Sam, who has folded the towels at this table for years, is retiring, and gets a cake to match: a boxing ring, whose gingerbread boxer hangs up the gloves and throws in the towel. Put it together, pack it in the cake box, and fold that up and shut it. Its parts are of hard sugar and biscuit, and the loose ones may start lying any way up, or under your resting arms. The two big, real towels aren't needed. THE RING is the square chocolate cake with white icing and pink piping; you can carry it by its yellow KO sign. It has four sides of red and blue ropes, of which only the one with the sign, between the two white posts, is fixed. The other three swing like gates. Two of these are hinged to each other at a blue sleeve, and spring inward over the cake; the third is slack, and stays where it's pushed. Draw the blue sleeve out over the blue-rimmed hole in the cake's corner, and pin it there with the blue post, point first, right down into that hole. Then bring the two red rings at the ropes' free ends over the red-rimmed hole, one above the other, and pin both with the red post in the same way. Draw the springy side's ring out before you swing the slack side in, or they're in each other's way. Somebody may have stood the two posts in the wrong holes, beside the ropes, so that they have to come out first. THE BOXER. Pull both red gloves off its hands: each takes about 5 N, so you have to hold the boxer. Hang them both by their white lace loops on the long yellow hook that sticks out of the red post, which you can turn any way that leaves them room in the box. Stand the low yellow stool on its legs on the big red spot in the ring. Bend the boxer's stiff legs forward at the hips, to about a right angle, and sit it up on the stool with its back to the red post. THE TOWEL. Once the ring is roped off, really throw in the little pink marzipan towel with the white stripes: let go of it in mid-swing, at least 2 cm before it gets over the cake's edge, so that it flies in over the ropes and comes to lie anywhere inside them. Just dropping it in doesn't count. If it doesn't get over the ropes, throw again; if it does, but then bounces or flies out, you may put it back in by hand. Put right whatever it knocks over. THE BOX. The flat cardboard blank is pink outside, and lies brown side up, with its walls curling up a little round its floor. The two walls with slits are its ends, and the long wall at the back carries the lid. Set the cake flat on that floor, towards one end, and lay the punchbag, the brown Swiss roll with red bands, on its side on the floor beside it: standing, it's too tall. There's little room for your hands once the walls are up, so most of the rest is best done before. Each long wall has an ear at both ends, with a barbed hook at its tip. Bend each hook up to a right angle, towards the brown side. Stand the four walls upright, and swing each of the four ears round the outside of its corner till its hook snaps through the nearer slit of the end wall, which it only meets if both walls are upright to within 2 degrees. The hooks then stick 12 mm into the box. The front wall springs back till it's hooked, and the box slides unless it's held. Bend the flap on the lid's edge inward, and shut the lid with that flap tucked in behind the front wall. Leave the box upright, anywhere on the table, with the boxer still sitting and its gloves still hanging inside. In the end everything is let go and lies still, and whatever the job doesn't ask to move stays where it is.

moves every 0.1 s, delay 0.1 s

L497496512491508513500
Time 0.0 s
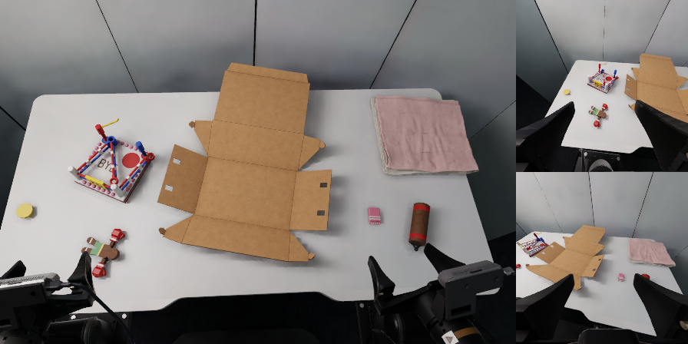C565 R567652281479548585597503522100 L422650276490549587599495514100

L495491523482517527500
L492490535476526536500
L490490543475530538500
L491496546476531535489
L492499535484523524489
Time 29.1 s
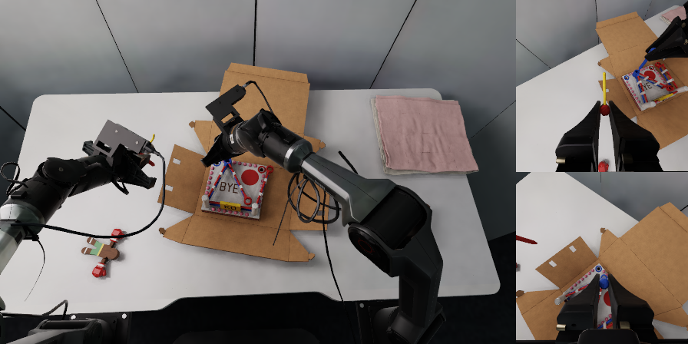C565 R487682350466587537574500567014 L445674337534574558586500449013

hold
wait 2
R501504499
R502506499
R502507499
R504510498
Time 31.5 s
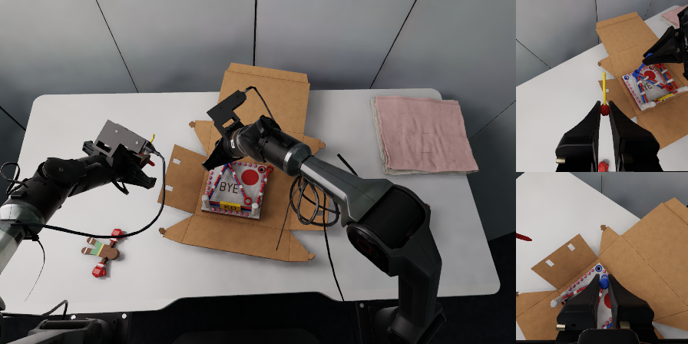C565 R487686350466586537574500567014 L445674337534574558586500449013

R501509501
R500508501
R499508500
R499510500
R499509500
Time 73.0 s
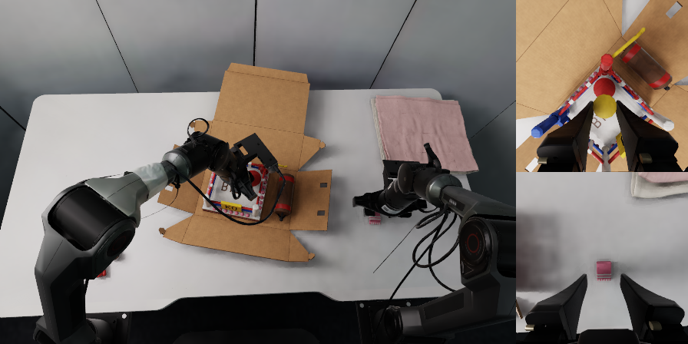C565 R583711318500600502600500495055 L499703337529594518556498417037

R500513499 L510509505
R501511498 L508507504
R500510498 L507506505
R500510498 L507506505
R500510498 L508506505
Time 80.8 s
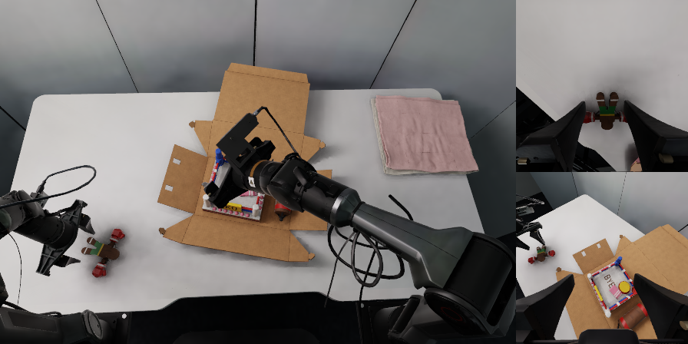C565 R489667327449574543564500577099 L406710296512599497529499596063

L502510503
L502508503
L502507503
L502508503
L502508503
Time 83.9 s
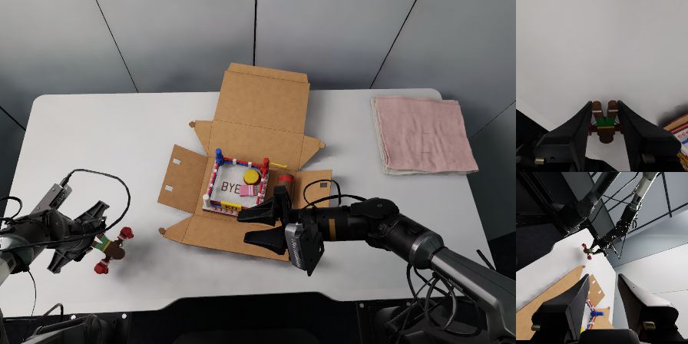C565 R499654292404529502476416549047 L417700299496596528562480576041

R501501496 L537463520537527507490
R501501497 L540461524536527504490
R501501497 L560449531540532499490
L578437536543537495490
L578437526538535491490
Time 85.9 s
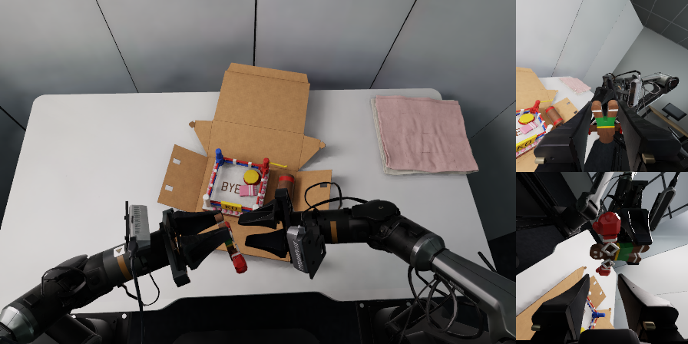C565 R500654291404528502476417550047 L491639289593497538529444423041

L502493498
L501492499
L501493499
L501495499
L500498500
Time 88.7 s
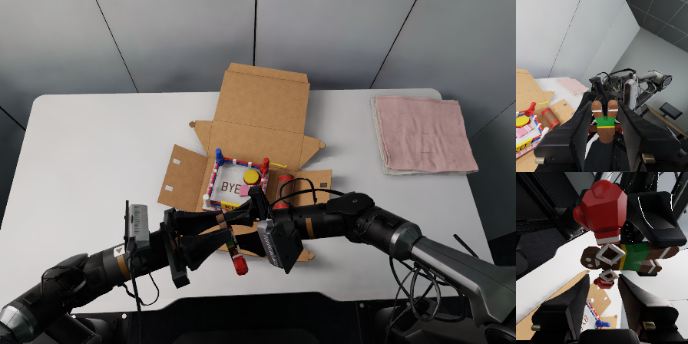C565 R491656291406535498469422554047 L492637289593495536527444422041

hold
hold
hold
R500500500500500500473
R500500500500500500473
R500500500500500500486
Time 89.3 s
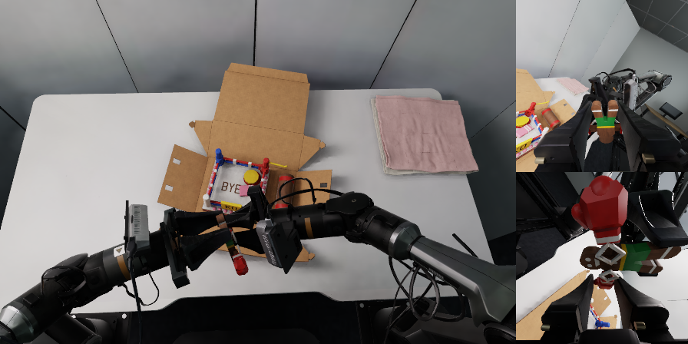C565 R491656291406535498469422554031 L492637289593495536527444422041

R500500500500500500490
R500500500500500500490
R500500500500500500490
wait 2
R499503504501500501490
R498506507503500501490
R497508510504500501490
R497509510504499501490
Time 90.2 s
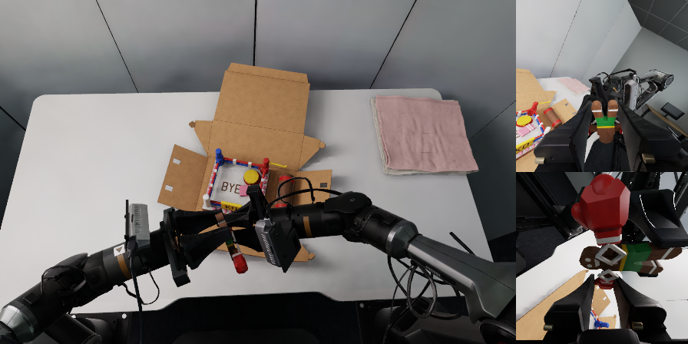C565 R490658293406534499470420552031 L492639290593497538529444423041

R497508510503500502490 L501498497
R498507510 L502495496500502498490
R498507511 L502494495500502497490
R499508511500501500490 L502494494500502497490
R499507510 L502495495500502497490
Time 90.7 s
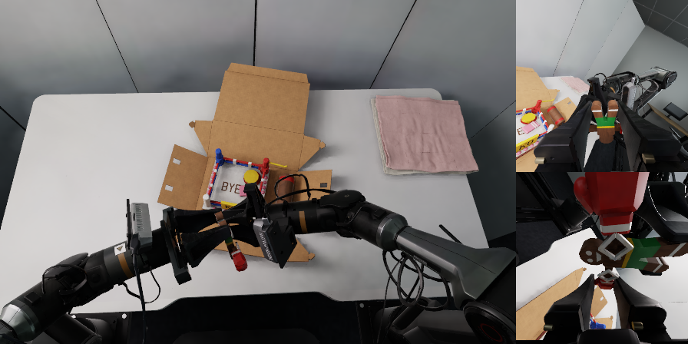C565 R489661296406533499471418549031 L492638289593496537528443423041

R499504507501500501490 L500498499
R499500503 L499501503
R499498501 L498504504
R500497500 L498504504500498502490
R500497500 L498504504500498502490
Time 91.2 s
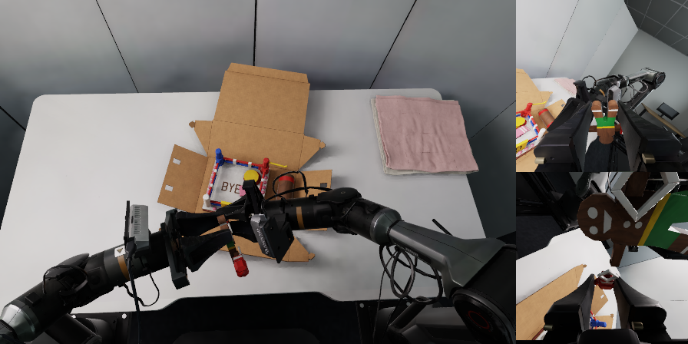C565 R488663298406534500471418548031 L492637288593493535525443422041

R500497500 L499504503
R500497499 L499503503
R501497500 L499502502
R501498500
hold
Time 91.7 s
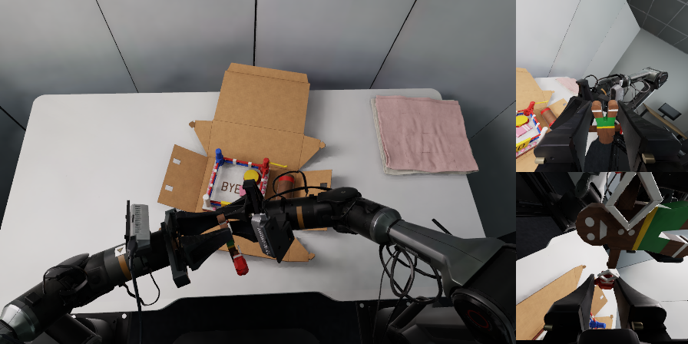C565 R488662298405532500471417549031 L492638289593495536527443423041

hold
hold
R515512516490509496490
R530525532479518493490
R543536542471524491490
R548544543467527489490
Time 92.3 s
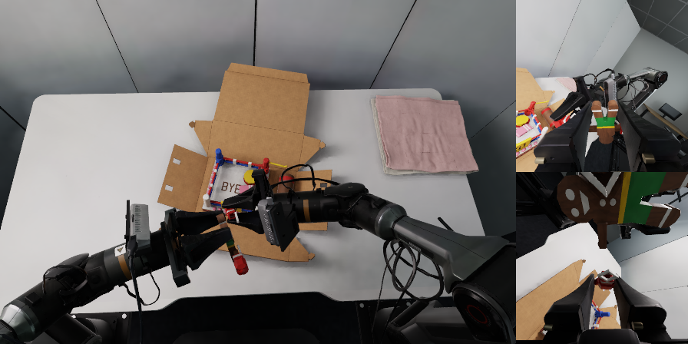C565 R495665307407536508478427565031 L492638289593495536527443423041

R550546541466527490490
R551546540466528492490
R552545539467528494490
R553543539468529495490
R553541540470529496490
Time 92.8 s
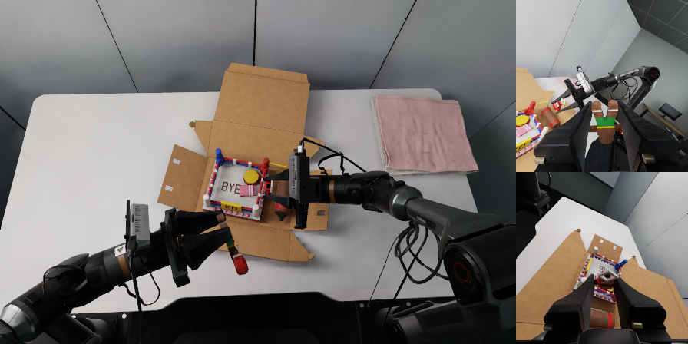C565 R515682325418553523505467594031 L492638289593495536527443423041

R554540539471529497490
R545539534475525497490
R536537529479521498490
R512534520488513498490
R493532513494506498490
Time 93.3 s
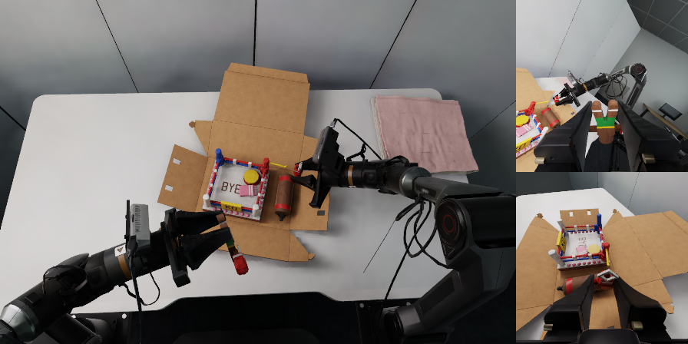C565 R531697339429564529537499593031 L492638289593495536527443423041

R489522506
R492511503
R498504501
R500503501
R500503500
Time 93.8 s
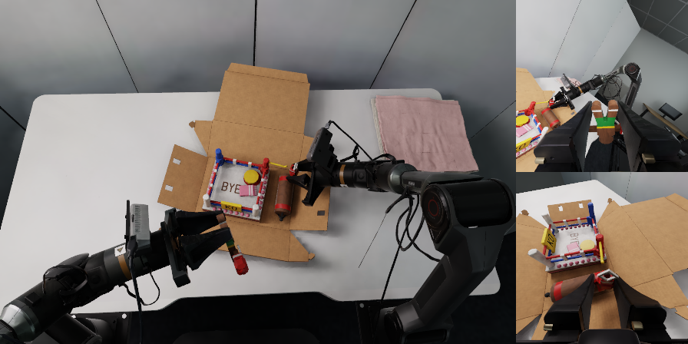C565 R528702341429564530539501592031 L492638289593495536527443423041

R500503500
R500502500
hold
hold
hold
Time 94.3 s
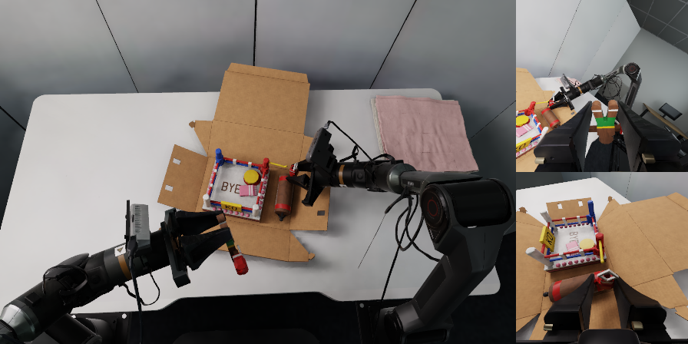C565 R528702341430565530539500592031 L492638289593495536527443423041

R497501499
R494502499
R493503499
R492503499
R495502500
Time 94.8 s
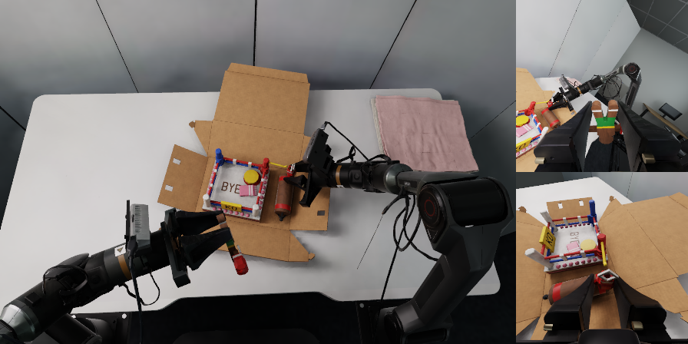C565 R526703340430565529539500592031 L492638289593495536527443423041

R498501500
R497500501
R495500502
R494500502
R494501502
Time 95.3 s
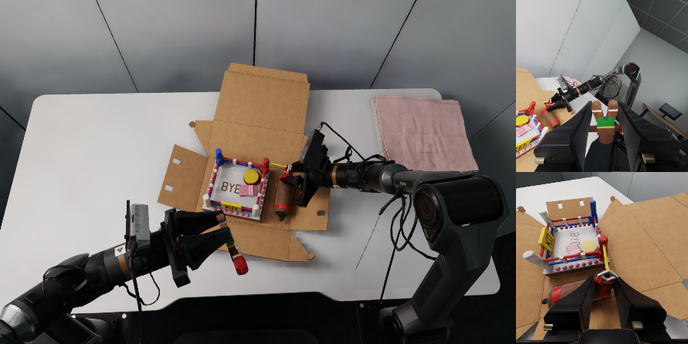C565 R524703341430565529538499592031 L492638289593495536527443423041

R493502503
R495502503
R494502502
R494502502
R494502502
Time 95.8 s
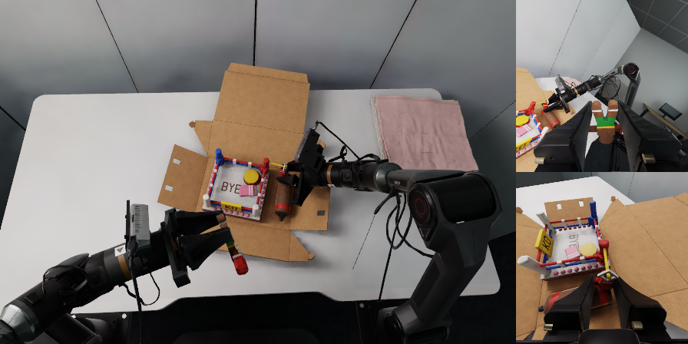C565 R522704341430566529539500592031 L492638289593495536527443423041

R494501503
R493501503
R494500503
R494500502
R493500503
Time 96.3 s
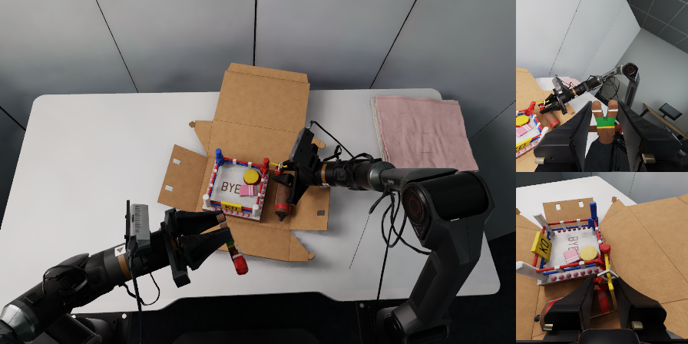C565 R519705342430566529538499592031 L492638289593495536527443423041

R494500502
R494501503
R493501503
R494500503
R497500501
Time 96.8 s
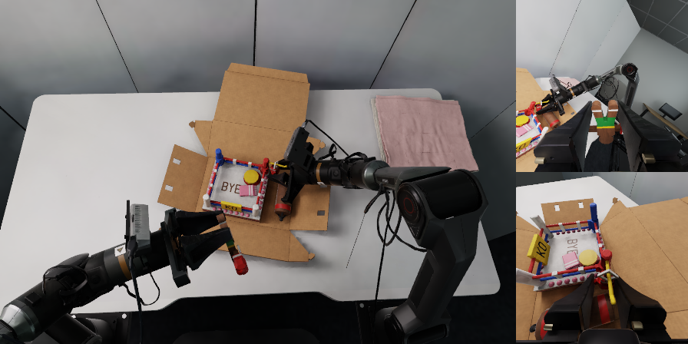C565 R516705343431566529538499593031 L492638289593495536527443423041

hold
hold
hold
R500500500499501501514 L502503500517501508490
R500500500500501501514 L503505501534501515490
R500500500500501501509 L505506501547502520490
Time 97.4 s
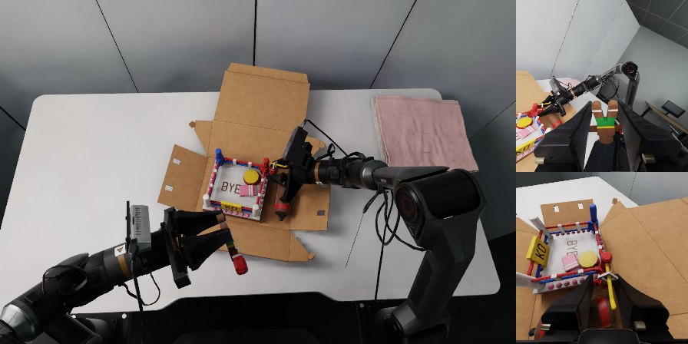C565 R516705344430565530539499592043 L492639289593496536531457415041

L507505501552503521490
R509492494 L507505502553504520490
R518485489 L507506502553505519490
R524478486 L507506501553506518490
R526474485 L507505501553506518490
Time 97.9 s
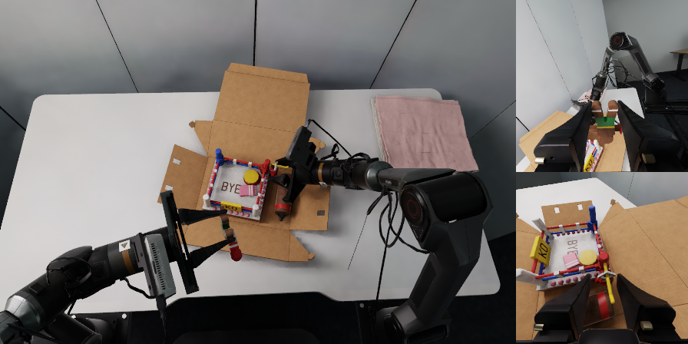C565 R520702342431565531540499592043 L494642289595502530528536411041

R515461476504496503500 L507505501553507517490
R504449466509493506500 L507506502553507517490
R493441460513489509500 L507506502553508516490
R487439459516487510500 L506507502553509516490
R481440459517484510500 L506507502553510515490
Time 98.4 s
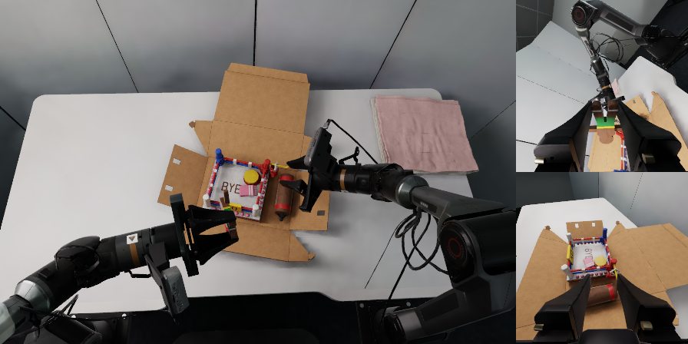C565 R522682331423555531532491594043 L496646290596509525502592460041

R477441458519482509500 L506507502553510514490
R471444457519479510500 L506507501553511513490
R467447456519477510500 L506507501553512512490
R460452457517474511500 L505504501536509508490
R454454459517471511500 L503501501518505503490
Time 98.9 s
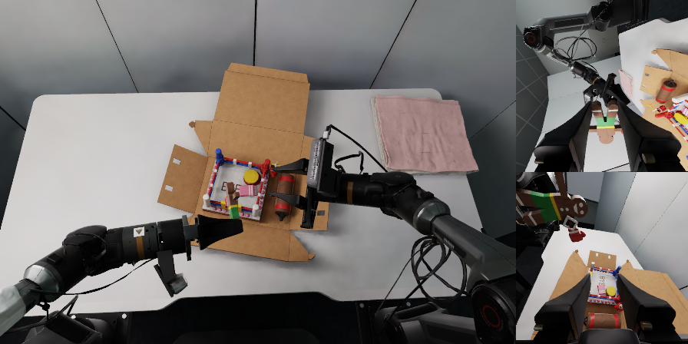C565 R511660315409536519508471595043 L497649291597514519481593532041

R468468474512479508500 L502499501505502500490
R484482486507489504500 L502498501
R496495495502496501500 L502499501
R499499499 L502499501
L502499501
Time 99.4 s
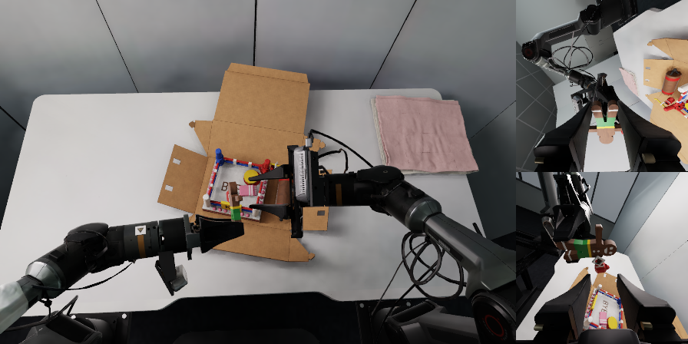C565 R503652309404528506495462592043 L497649291597514518481591537041

hold
hold
hold
hold
hold
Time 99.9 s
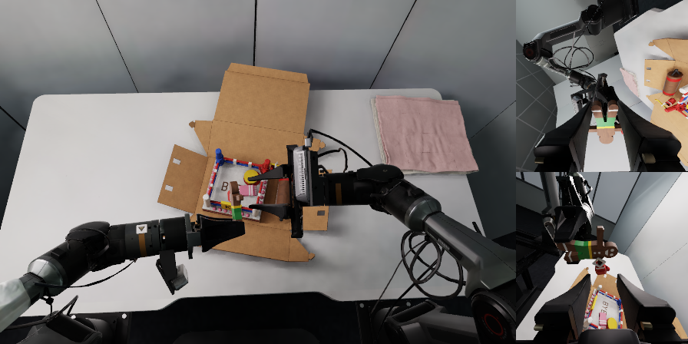C565 R503652308404528505493462592043 L498649291598513517481591536041

R493502500500499498500
R486504501499497496500
R483506501499498495500
R484507503499499496500
R487507503499500496500
R492505503
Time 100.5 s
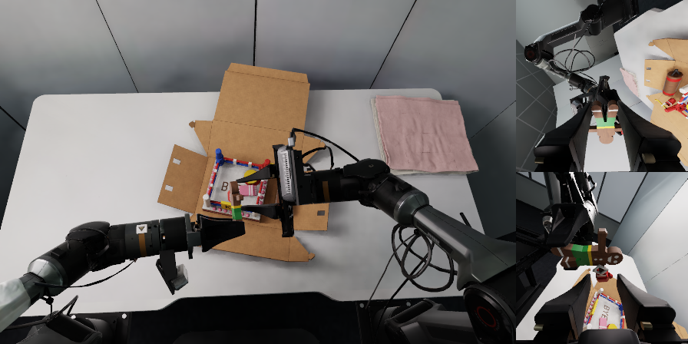C565 R497653308405532500487462591043 L498649291598513517481591536041

R494504503
R494504503
R492505503
R492504504
R492503504
